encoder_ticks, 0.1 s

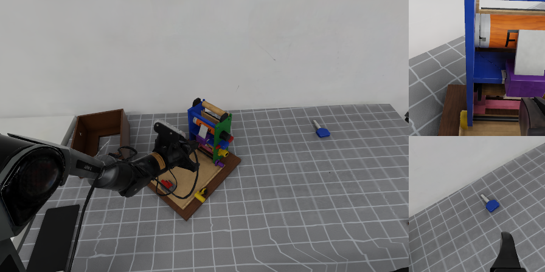R joints 7 48 -45 -27 40 54, 274 -325 315, 81 -18 -56, -39 -87 -29, 40. L joints -19 116 -43 29 -46 -15, 413 81 100, 68 -61 -40, -67 -75 1, 0. Camera 11 38 597, 66 2 -75, 0 -100 -3
2133,2597,1530,1745,2508,2660,40,1833,3367,1562,2379,1524,1876,0

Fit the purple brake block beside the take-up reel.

2133,2597,1530,1745,2508,2660,40,1830,3369,1555,2376,1529,1874,0
